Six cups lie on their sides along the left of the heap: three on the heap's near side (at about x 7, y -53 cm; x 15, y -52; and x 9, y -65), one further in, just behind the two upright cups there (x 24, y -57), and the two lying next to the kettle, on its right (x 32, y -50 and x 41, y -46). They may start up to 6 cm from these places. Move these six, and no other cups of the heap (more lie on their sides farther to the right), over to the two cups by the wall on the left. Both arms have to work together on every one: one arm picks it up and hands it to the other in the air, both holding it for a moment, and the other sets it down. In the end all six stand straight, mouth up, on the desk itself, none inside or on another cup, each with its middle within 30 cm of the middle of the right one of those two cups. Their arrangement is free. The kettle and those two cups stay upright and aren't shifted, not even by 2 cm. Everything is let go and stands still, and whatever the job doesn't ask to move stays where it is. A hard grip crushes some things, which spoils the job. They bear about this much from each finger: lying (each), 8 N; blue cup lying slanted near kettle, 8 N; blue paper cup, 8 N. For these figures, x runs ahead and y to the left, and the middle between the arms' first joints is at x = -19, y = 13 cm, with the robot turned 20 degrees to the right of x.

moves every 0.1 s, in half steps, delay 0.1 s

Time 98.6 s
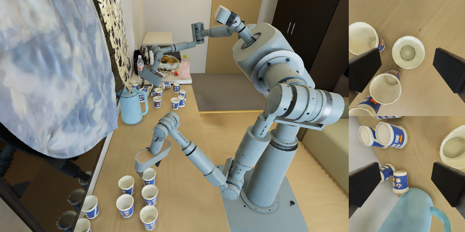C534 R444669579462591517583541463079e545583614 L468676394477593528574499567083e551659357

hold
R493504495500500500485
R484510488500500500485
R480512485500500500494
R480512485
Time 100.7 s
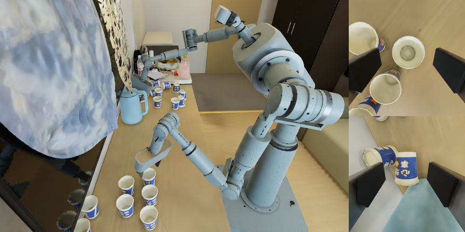C534 R425680566462591517583542463065e530590594 L468676394477593528574499567083e551659357

R490526503
R490524503
R490524503
R490524503
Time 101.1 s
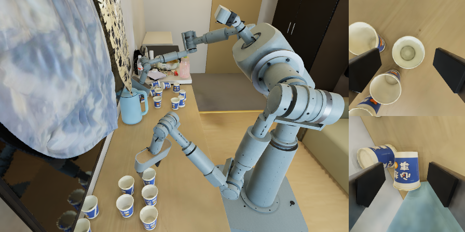C534 R422685567462591517583542463065e529593591 L468676394477593528574499567083e551659357

R490526503
R490524503
R490524503
R490524503
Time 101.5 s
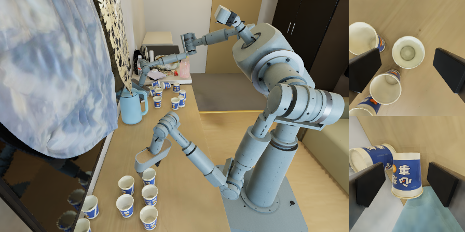C534 R420690568462591517583542463065e528595588 L468676394477593528574499567083e551659357

R490526503
R490524503
R492524501
R490524503
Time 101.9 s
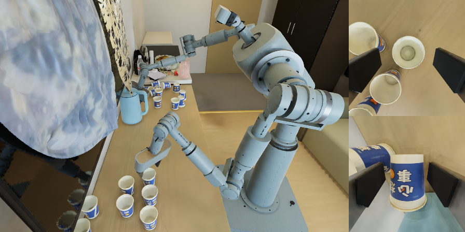C534 R418695569462591517583542463065e527597584 L468676394477593528574499567083e551659357

R492520501
R496514501
R498506500500498500492
R500502500500498500492
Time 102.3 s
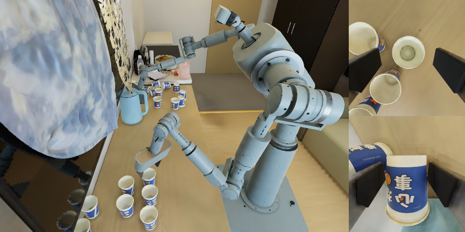C534 R417698569462591517583542464061e526599581 L468676394477593528574499567083e551659357

hold
hold
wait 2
R505492503
R509486505
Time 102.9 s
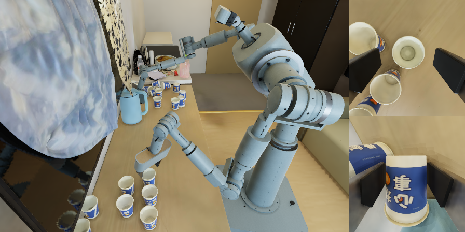C534 R417698569462591516583542464059e527599583 L468676394477593528574499567083e551659357

R520468513
R531452518
R540432527
R546420526
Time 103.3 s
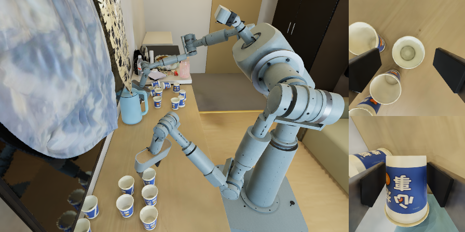C534 R423691571462591516584541464059e530596591 L468676394477593528574499567083e551659357

R542418524
R535422521
R520442513
R505460507
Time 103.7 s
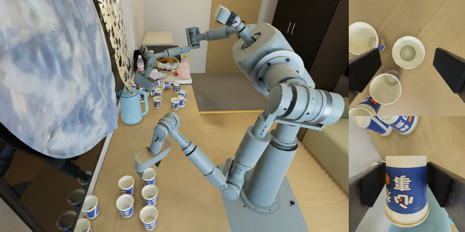C534 R431674576462591516583542464059e536588604 L468676394477593528574499567083e551659357

R500480502
R500494500
hold
hold
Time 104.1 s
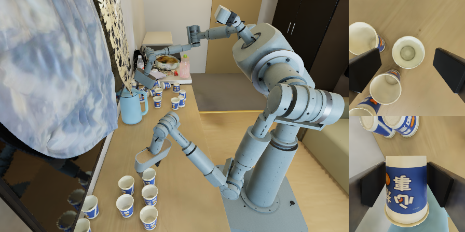C534 R431672575462591516584541464059e537586605 L468676394477593528574499567083e551659357

R505502495498500498500e503502504
R524510482491496495500e512504512
R550518467484488490500e524508527
R572520455478484485500e536510537
R591518442469480482500e547510544
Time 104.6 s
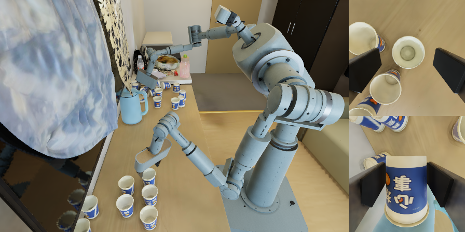C534 R438673570466594506588534466059e540587609 L468676394477593528574499567083e551659357

R607508432465478483500e556510549
R617494429461476483500e562510552
R623478426460474486500e566506551
R623462430460476488500e568502549
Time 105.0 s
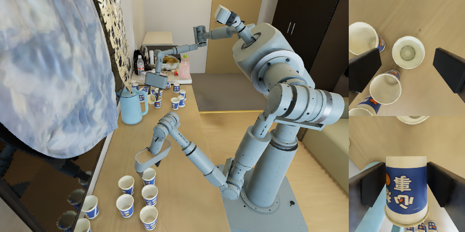C534 R465673552482594471597512478059e553588619 L468676394477593528574499567083e551659357

R620452432460476490500e567500543
R611444440462478491500e562498538
R598442451467482493500e557496532
R579446460471486496500e548494525
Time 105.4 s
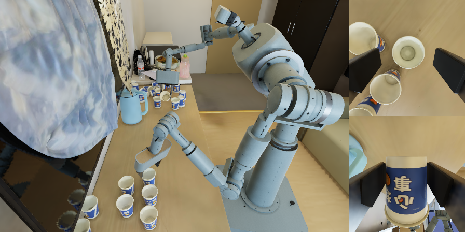C534 R488661538495583444600501493059e565588627 L468676394477593528574499567083e551659357

R559458473479490497500e537494519
R534476487488494498500e522496511
R512492496e509498505
hold
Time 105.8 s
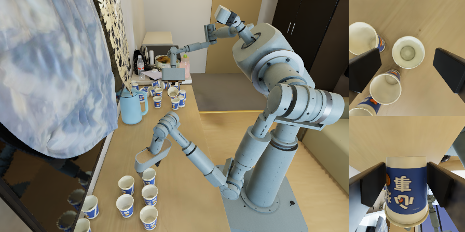C534 R496655534499576435600499498059e571587630 L468676394477593528574499567083e551659357

hold
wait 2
L497498521502504502500e499500506
L491496580511514505500e495498521
L487490660522528509500e490496542
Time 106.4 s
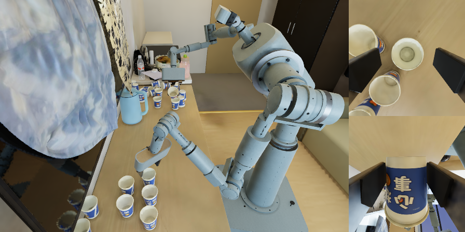C534 R496655534499576435600499498059e571587630 L467675401476592532577498564083e550658360

L494476727532540514500e486492559
L515456775539546517500e484488571
L543434799543548518500e483484581
L572414803545548516500e484478585
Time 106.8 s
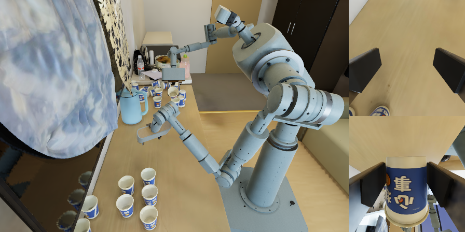C534 R496655534499576435600499498059e571587630 L469667456481576562594495535083e547656373

L596402785544546514500e484474583
L609396749542540512500e489474574
L607404699536532511500e493476564
L589424643525524508500e495480549
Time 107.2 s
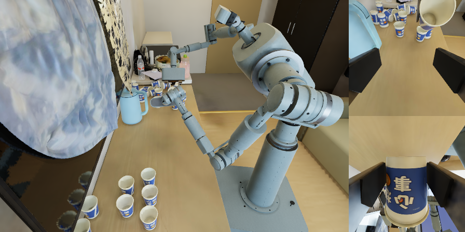C534 R496655534499576435600499498059e571587630 L487648505495554584600497508083e545652387

L556454583515514504500e496486531
L523482531506506501500e498494512
L505498505
hold
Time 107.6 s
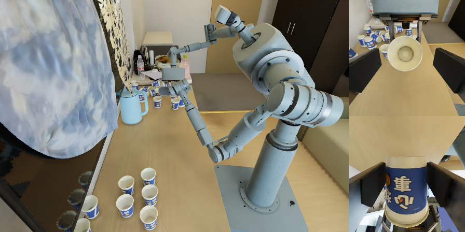C534 R496655534499576435600499498059e571587630 L497639521502545589600500498083e544649393

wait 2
L499510518e501496510
L498528555e502486530
L499532563e501484532
L501514532e501492518
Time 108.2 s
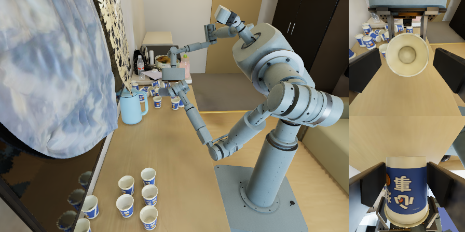C534 R496655534499576435600499498059e571587630 L496645528502545589600500498083e544648396

L501502506e505498509
Le509500507
Le509500507
Le509500507
L500500500500500500483
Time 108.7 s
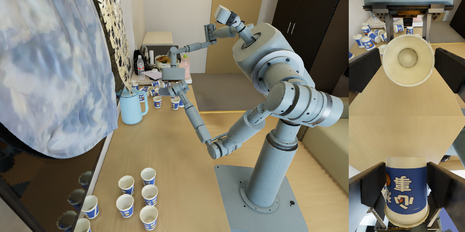C534 R496655534499576435600499498059e571587630 L496645529501545589600500498083e543647397

L500500500500500500483
L500500500500500500494
hold
hold
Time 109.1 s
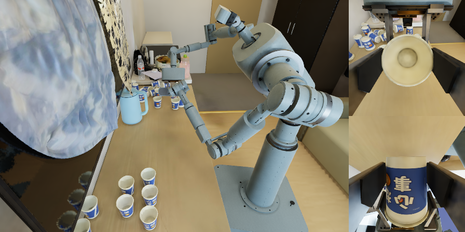C534 R496655534499576435600499497059e571587630 L496645529502545589600500498068e543647397

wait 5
R500500500500500500517
R500498500500500500517
R500500500500500500506
hold
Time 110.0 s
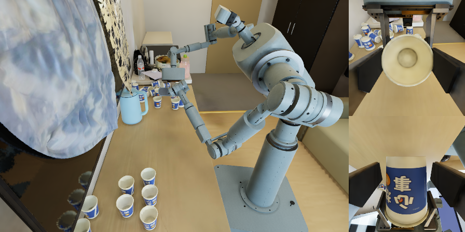C534 R496655534499576435600499498076e571587631 L496645529502545589600500498068e543647397

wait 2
R499486510
R501472522
R500454540
R500438553
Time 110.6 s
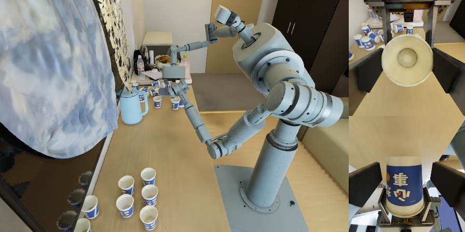C534 R497651537500576435600498498076e572586631 L496645529502545589600500498068e543647397

R497460535
R497488510
hold
hold
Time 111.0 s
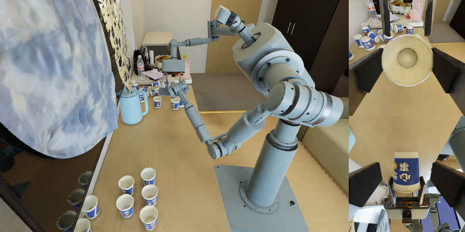C534 R496644543499576435600499497076e575582633 L496645529502545589600500498068e543647396

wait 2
L484510486496496501500e500502498
L438534450488488500500e497502490
L384564397476478499500e491504479
L340586341465468499500e486506470
L322598287459460496500e485508464
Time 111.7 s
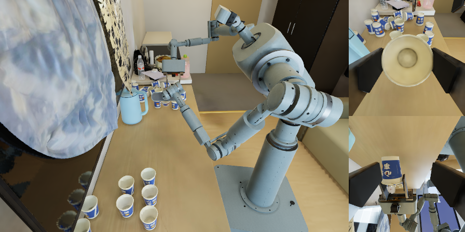C534 R496644543499576435600500497076e575582633 L475657509490559580599500513068e542648393

L325602242456454492500e486508460
L351596212456450486500e486508458
L388584201457448482500e486506460
L427564216461452479500e487504464
